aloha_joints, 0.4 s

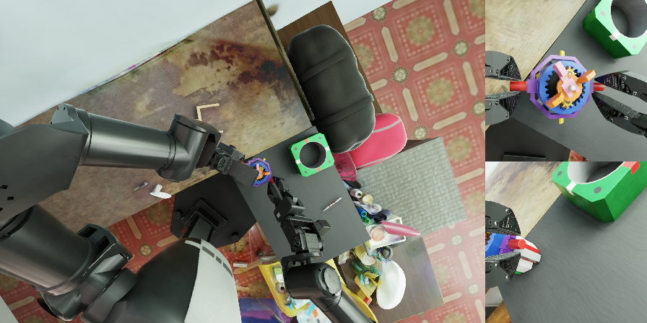R joints 98 -128 -85 -136 148 -49 -21, 376 -11 88, 21 53 -82, -91 -21 -37, 22. L joints 38 148 17 -129 94 13 -8, 348 124 89, 7 -39 -92, -97 -23 2, 13. Camera 416 173 819, -8 -7 -99, 66 -75 0
[0.662, 2.586, 0.289, -2.257, 1.638, 0.225, -0.143, 0.15, 1.711, -2.241, -1.483, -2.366, 2.583, -0.854, -0.372, 0.24]

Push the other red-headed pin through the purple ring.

[0.662, 2.586, 0.289, -2.257, 1.638, 0.226, -0.144, 0.00, 1.693, -2.219, -1.488, -2.387, 2.570, -0.860, -0.384, 0.25]
